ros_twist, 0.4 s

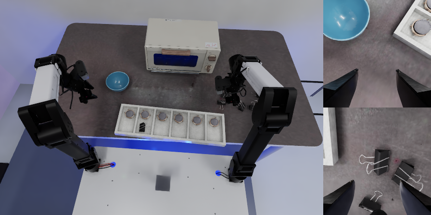R 347 -288 69, 2 -2 -100, 100 1 2, 58. L 283 333 139, 24 -41 -88, -87 -49 -1, 49. Camera -175 11 857, 49 2 -87, 6 -100 2

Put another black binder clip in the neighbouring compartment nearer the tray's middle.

right_twist: {linear: {x: 0.054, y: -0.134, z: 0.000}, angular: {x: 0.00, y: 0.00, z: 0.00}}
right_gripper: {position: 0.058}
left_twist: {linear: {x: 0.000, y: 0.000, z: 0.000}, angular: {x: 0.00, y: 0.00, z: 0.00}}
left_gripper: {position: 0.050}
